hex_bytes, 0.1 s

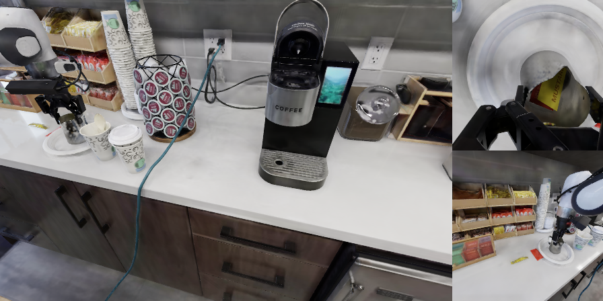R -558 398 690, -1 100 -1, -100 -1 -2, 68. Camera 478, 0 61 79, 100 0 0

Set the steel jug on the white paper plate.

8007FA801800800800AFE
